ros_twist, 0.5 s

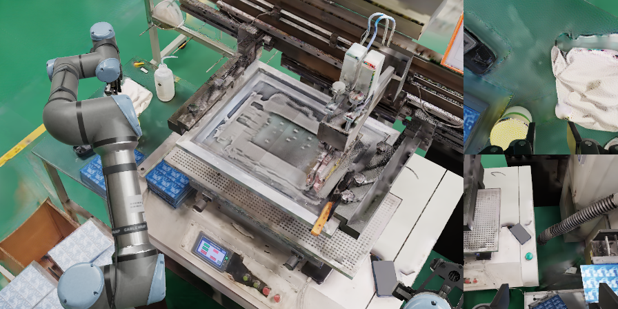R 374 -371 648, 51 -1 -86, -1 -100 1, 88. L 626 878 163, 1 2 -100, 87 49 2, 35. Camera -191 -323 1757, 45 36 -82, 63 -78 0

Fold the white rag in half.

right_twist: {linear: {x: 0.000, y: 0.000, z: 0.000}, angular: {x: 0.00, y: 0.00, z: 0.00}}
right_gripper: {position: 0.088}
left_twist: {linear: {x: 0.006, y: 0.008, z: -0.020}, angular: {x: -0.01, y: 0.00, z: 0.05}}
left_gripper: {position: 0.035}
